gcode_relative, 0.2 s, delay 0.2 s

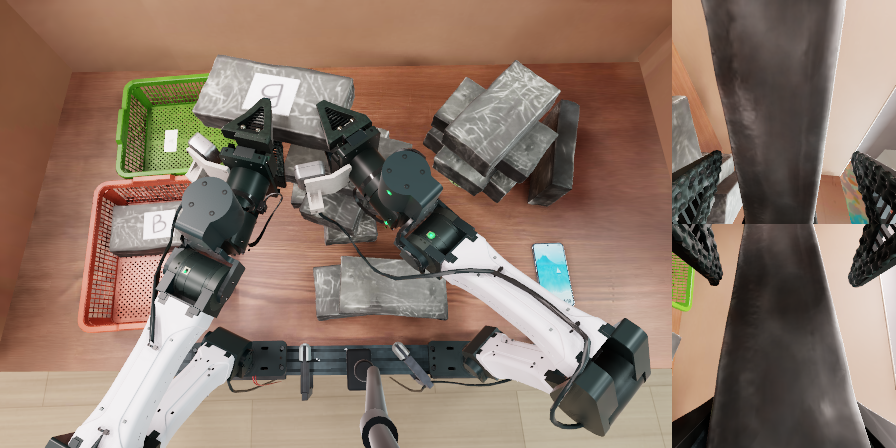R 347 52 395, 81 59 0, 0 0 100, 49. L 333 134 399, 96 -26 -6, 6 2 100, 88. Camera 15 26 913, 31 2 -95, 0 -100 -2

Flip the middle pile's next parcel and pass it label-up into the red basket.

T1 G91 G1 X-0.1 Y-0.2 Z-1.0 A0.2 B0.1 C-0.1 S6.3
T2 G91 G1 X0.2 Y0.3 Z0.5 A0.0 B-0.2 C-0.1 S45.7
